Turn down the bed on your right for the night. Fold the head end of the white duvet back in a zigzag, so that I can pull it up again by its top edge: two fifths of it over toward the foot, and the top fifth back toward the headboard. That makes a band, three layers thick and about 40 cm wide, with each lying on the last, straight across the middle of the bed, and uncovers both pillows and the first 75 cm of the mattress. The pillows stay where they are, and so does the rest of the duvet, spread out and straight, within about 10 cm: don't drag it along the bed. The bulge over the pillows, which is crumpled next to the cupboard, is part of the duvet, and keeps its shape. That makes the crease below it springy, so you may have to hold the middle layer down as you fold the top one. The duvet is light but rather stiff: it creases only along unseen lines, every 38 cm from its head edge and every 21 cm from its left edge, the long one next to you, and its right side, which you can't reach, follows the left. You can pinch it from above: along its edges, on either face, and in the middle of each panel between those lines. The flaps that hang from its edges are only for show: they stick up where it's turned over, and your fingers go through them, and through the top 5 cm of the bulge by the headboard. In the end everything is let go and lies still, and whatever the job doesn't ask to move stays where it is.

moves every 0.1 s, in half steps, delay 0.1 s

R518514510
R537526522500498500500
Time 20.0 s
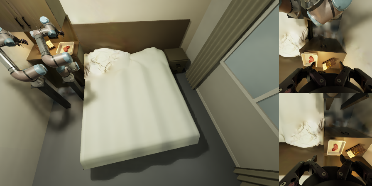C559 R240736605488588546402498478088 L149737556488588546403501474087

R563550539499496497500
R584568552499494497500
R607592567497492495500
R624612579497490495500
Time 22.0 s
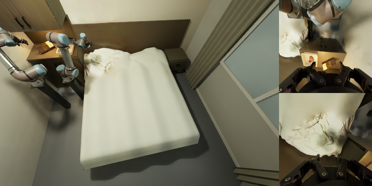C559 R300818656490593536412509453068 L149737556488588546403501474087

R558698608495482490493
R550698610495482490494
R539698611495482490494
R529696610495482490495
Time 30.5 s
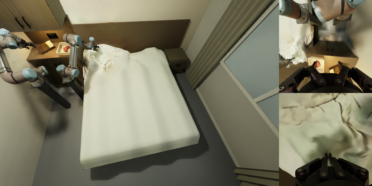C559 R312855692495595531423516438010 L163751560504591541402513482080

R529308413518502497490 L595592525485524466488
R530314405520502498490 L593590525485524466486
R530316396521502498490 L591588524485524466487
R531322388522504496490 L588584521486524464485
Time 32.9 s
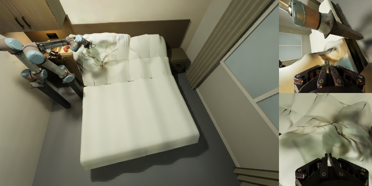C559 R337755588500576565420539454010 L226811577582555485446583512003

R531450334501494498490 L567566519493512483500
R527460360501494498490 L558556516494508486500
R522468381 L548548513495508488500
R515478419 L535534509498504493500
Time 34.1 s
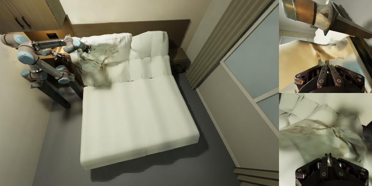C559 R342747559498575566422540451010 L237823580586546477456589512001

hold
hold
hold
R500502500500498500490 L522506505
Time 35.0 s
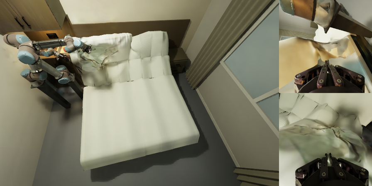C559 R342747559496575565423539450010 L245825582586546477456589512001

L685544531501506498499
L698544530501506498499
L705540528500508500499
L710538526500510500499
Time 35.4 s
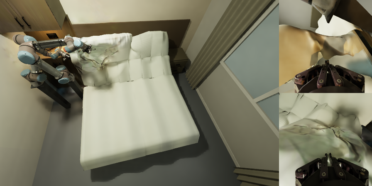C559 R342747559496576565423539450010 L266830587585545475456589513001

L713534516500514500499
L714530506500518500499
L712526493501524503499
L710524480501530503499
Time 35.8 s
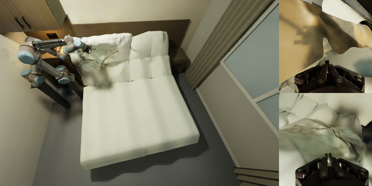C559 R342747559496576565423539450010 L292834589584546470457589515001

L701520466501534503499
L696518455501538503499
L685516438500542500499
L675514423498546499499
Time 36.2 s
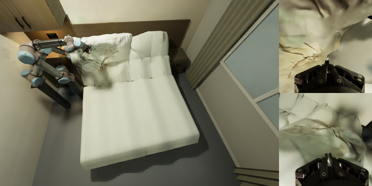C559 R342747559496575565423539450010 L316837586579546460459589521001

L659510407497548497499
L644508394495548494499
R501494496 L622506383495542494499
R502490492 L606504376494538494499
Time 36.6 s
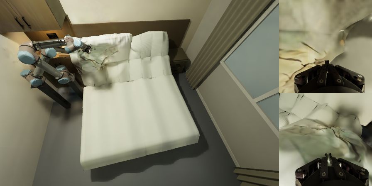C559 R342747559496576565423539450010 L336838576570545445465589528001

R504486480 L586502372494530494499
R507484471 L572502371492524493499
R508486461 L561500372492518493499
R511490451 L551500376492514493499
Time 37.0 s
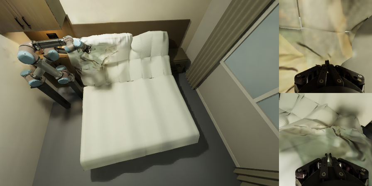C559 R343746557496576565423539450010 L347838561563542434471591530001

R511494445 L544502380494510494499
R513496439502500501490 L539502382495508494499
R514498429 L531506386497504497499
R515500419 L526508389
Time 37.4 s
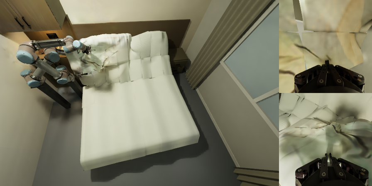C559 R344745551496576565423539450010 L353838547561538430475592529001

R517506405 L521512391
R519510393 L521514393
R518518388501498498490 L520518397
R516524390 L519520399
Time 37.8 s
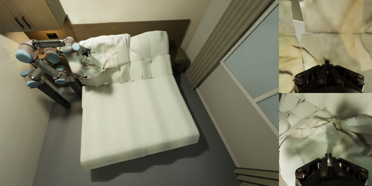C559 R346744540496575566423540450010 L356839535561537430476593529001

R512536395 L516528400
R508546400 L516534400
R503554411 L515536406
R500500500500500500490 L500500500
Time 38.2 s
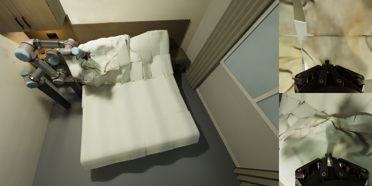C559 R347747528497575566424542449011 L359841523561537430476593529001

R500500500 L500500500
R499480523 L497492516
R501482517 L499488516
R501486511 L500490506
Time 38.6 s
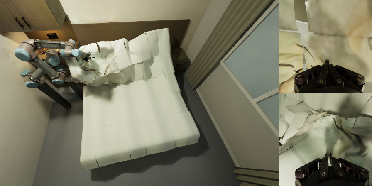C559 R347749526496575566424541449010 L359842521560538430475593528001

R502490507 L501494504
R501494503 L501496504
R502496501 L501496504
R502496501 L501496503
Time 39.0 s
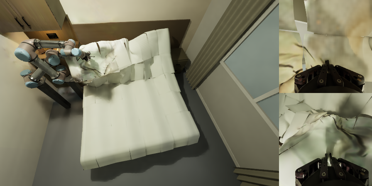C559 R347748527496575566424541449010 L359842522560538430475593528001

R502496501 L501496503
hold
hold
hold
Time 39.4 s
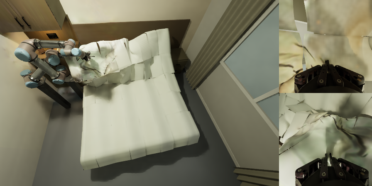C559 R347747527497575566424541449010 L359841522560538430476593529001

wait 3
R502508480
R502512461
R501524442
R501534429
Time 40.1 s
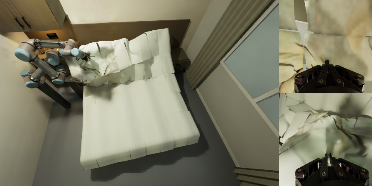C559 R347747525497575566424542450010 L359841522560537430476593529001

R500546427 L489502522503496499499
R500554427498500499490 L479502542504492501499
R496566434 L459504577508486502499
R494576439496498501490 L444504604509482505499
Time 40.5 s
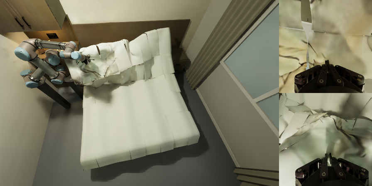C559 R347752517497575566425542450010 L358841524561538431475593529001

R493584450 L423504633510476507499
R492590458496498499490 L404502652512472510499
R491594470495498496490 L384502663508468509499
R490598478493500496490 L370500667506466508499
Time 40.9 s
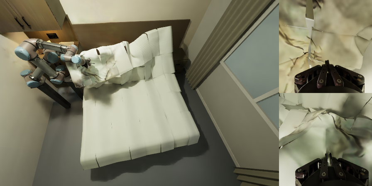C559 R347761511497576565425542449010 L350842538566542438470591530001

R488604490490502493490 L355496662505466506499
R488608498488502492490 L346490657503464503499
R486610512488504492490 L335484647502464501499
R487612523490506493490 L327480639500464500499
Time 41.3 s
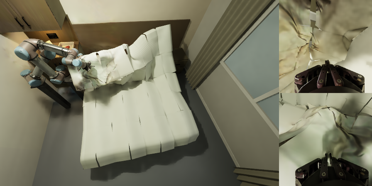C559 R346772509500578563426542447010 L334841558573545449464589527001

R486614539492508491490 L318474626500466500499
R484616550492510491490 L311470615500466500499
R485622562492510491490 L304466596500470500499
R485626569490508491490 L297464579500472500499
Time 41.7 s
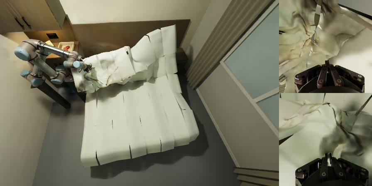C559 R344786513504580560426543448010 L312838574580545460460589521001

R487636569483504495490 L291462558500476500514
R487644569478500497490 L286460540500478500510
R488662557470496503490 L285456525500480500531
R491674548465496506490 L284454514500482500531
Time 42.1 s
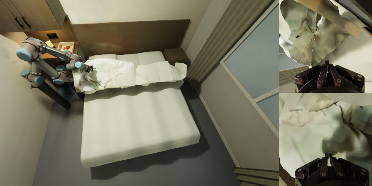C559 R343801521508584554426541447011 L288834583584545469458589517007

R495688530460496508490 L287454505500484500540
R498696514458498508490 L289454497500488500540
R499702496456500507490 L307456488500490500540
R500704481458502508490 L321458482500492500540
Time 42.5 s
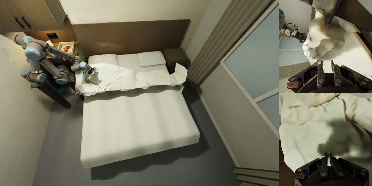C559 R343823525505591540426531440011 L262828585585545475457589514039

R497702468460504506490 L352464479500496500540
R496700459462504507490 L375470478500496500535
R495692456467502506490 L413480483500498500524
R493686456470500508490 L445488487500500500516
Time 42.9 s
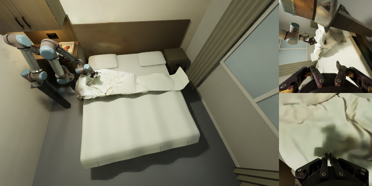C559 R344847522503597525424518437010 L243823583586545477457589513077

R494672460475500507490 L469494492
R494660465479498506490 L485498495
R496638474484500505491 L492498498
R495620482486500504491 L496500499
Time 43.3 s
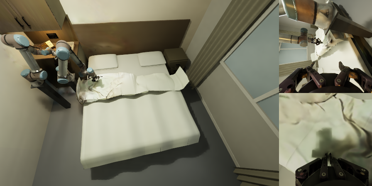C559 R343868518500599514424509436010 L238822582586545477457589513087

R495584488491500503491
R496554492493500502491
R497530495
R499516497
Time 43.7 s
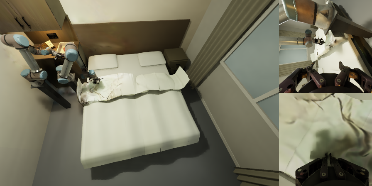C559 R342879516498600510424505435010 L237822581586545477457589513087

R501508498
R501504498
hold
hold
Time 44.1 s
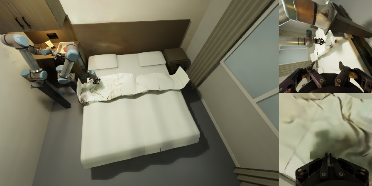C559 R342881516498600509424505435010 L237822582586545477457589513087

hold
R501502498500500500526
R501502498500500500526
R501500498500500500526
R501500498500500500526
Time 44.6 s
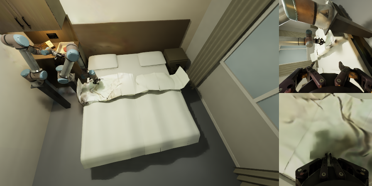C559 R342881516498600509424505435015 L237822582586545477457589513087

R499500497500500500516
hold
hold
hold
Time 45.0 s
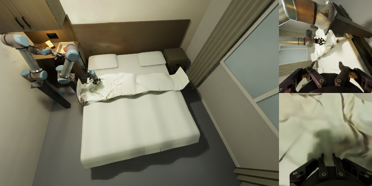C559 R343881516498600509424505435036 L238822582586545477457589513087

hold
hold
hold
hold
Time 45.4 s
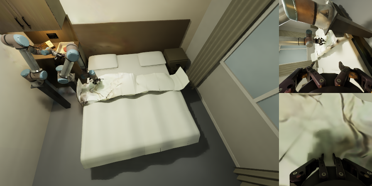C559 R343881516498600509424505435036 L238822581586545477457589513087

hold
R500480500500500500536
R500460500500500500536
R500428500500500500538
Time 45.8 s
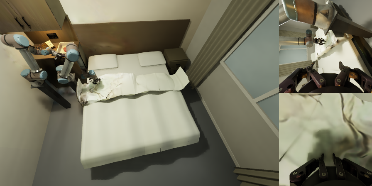C559 R342880516498600509424505435036 L238822581586545477457589513087

R500402500500500500538
R500370500500500500530
R500348500500500500515
R500334500500500500512
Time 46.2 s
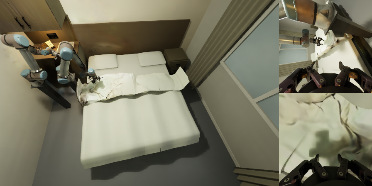C559 R343869516498600509424505435073 L238822581586545477457589513087

R498326499500500500512
R500334500500500500509
R500344500500500500508
R500368500
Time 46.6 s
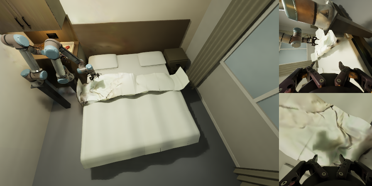C559 R343850516498600509424504435084 L238822581586545477457589513087

R500388500
R500422500
R500448500
R500470500
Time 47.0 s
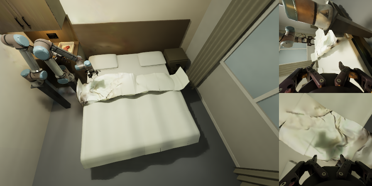C559 R342836516498600509424504435087 L238822581586545477457589513087

R502484501
R502492501
R502494501
R502496501
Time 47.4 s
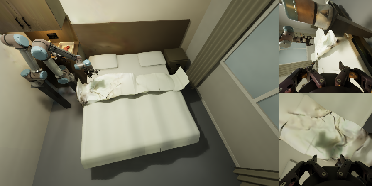C559 R342834516498600509424504435087 L237822581586545477457589513087

hold
hold
hold
hold
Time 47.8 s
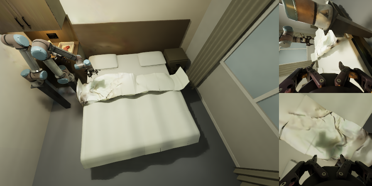C559 R342833516498600509424505435087 L237822581586545477457589513087

hold
hold
hold
hold
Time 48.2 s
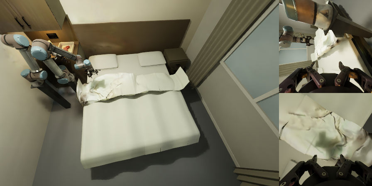C559 R342833516498600509424505435087 L237822581586545477457589513087

hold
hold
hold
hold
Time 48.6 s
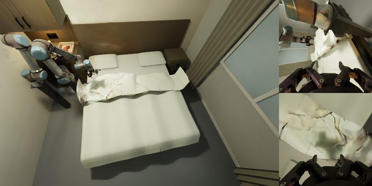C559 R343833516498600509424505435087 L237822581586545477457589513087

hold
hold
hold
hold
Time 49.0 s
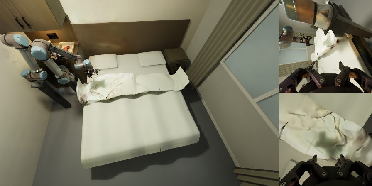C559 R343833516498600509424505435087 L237822581586545477457589513087

done
